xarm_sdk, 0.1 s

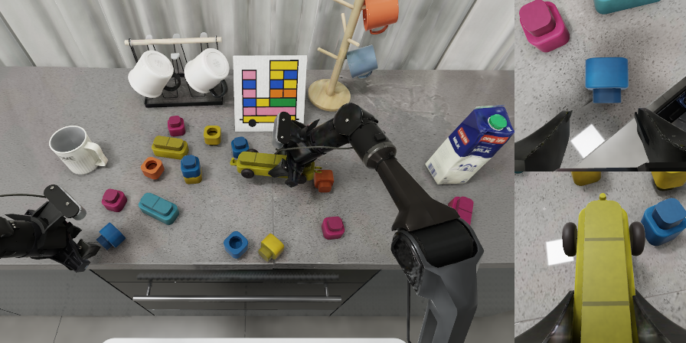R 427 -45 76, 10 63 -77, 98 -18 -2, 42. L 236 344 74, 35 -23 -91, -61 -80 -4, 48. Camera -3 5 697, 55 -1 -84, 0 -100 1
right.set_servo_cartesian([426.7, -44.8, 76.2, -178.8, -39.9, 79.0])
right.set_gripper_position(362)
left.set_servo_cartesian([236.1, 344.3, 74.1, -177.7, -24.6, -38.2])
left.set_gripper_position(412)

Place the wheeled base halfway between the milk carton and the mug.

right.set_servo_cartesian([422.2, -21.1, 87.3, -181.2, -45.8, 86.2])
right.set_gripper_position(0)
left.set_servo_cartesian([236.1, 344.3, 74.1, -177.7, -24.6, -38.3])
left.set_gripper_position(404)
